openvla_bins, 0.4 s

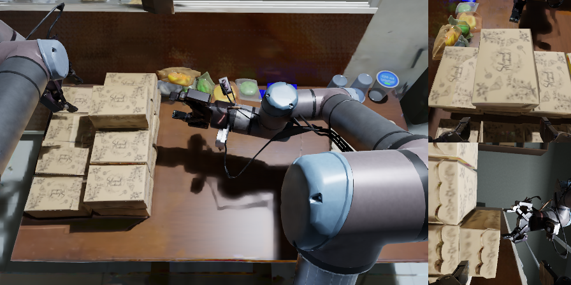R -115 -101 889, -98 -21 7, 3 -43 -90, 87. L -363 -121 885, 41 42 81, 5 87 -48, 87. Camera 947, 1 -49 -87

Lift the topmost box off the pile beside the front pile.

126 130 131 126 130 129 255 128 128 128 128 128 128 254
